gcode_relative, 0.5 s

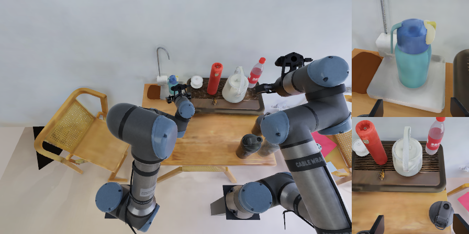R 378 -362 424, 47 0 -88, -1 -100 0, 88. L 601 24 104, 75 17 -63, 22 -97 0, 88. Camera -85 1 1039, 49 3 -87, 1 -100 -3

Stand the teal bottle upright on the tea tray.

T2 G91 G1 X62.5 Y11.5 Z-25.1 A0.3 B0.2 C11.3 S87.3
